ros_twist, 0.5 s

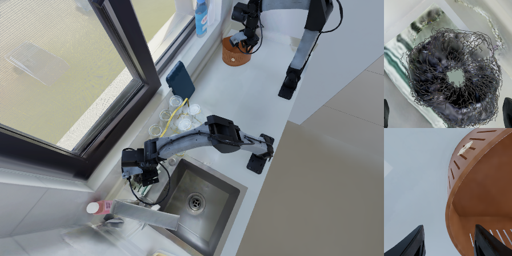R 301 -260 126, -1 -2 -100, 76 -65 1, 44. L 424 579 65, 26 32 -91, 77 -64 0, 98. Camera 124 560 818, 27 -33 -91, -87 -49 -8

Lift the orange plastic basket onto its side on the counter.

right_twist: {linear: {x: -0.012, y: 0.003, z: -0.078}, angular: {x: 0.01, y: 0.05, z: 0.01}}
right_gripper: {position: 0.043}
left_twist: {linear: {x: 0.016, y: 0.017, z: -0.065}, angular: {x: -0.02, y: 0.02, z: -0.02}}
left_gripper: {position: 0.098}
